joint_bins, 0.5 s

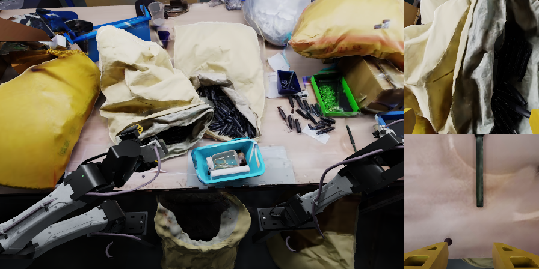R joints -68 107 83 -58 -17 -64, 188 -640 98, 32 0 -95, -4 -100 -1, 31. L joints -55 41 45 -40 -31 37, 208 170 246, 83 -26 -50, -56 -39 -73, 84. Camera -163 -10 926, 50 0 -87, -3 -100 -2

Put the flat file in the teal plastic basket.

128 128 128 128 128 127 83 128 128 128 128 128 128 227
